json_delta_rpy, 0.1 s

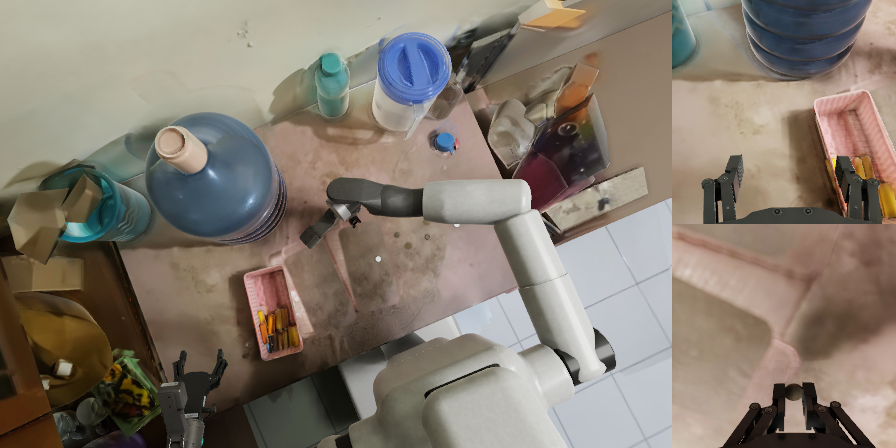R 438 16 36, 0 1 -100, 94 34 0, 13. L 259 438 255, 76 -29 -59, -37 -93 -1, 72. Camera 302 96 1226, 10 -4 -99, -40 -92 -1

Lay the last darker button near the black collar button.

{"right": {"grip": 0.09}}
